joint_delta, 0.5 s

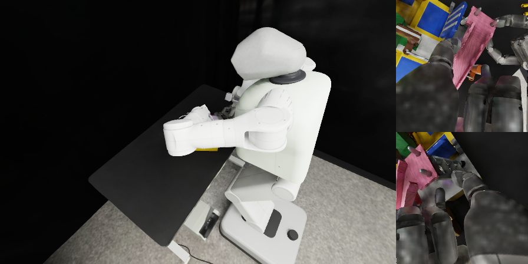R joints 103 -64 -51 114 129 -17 -9, 334 -156 115, 80 35 -48, 50 -83 24, 23, tips -45 -80 196, -42 -110 196, -24 -79 96, -4 -83 91, 16 -88 80. L joints 92 -31 -26 100 133 -39 0, 323 -70 153, 43 -75 -50, -90 -38 -22, 51, tips -49 65 200, -48 126 200, -25 76 100, -5 79 94, 14 83 85. Camera -22 656 935, 36 -57 -74, -84 -54 0

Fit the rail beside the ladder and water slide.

R505487495511492498503503t500499500i500501500r500500500l500500500 L495483513516500492514503t500501500i500499500r500500500
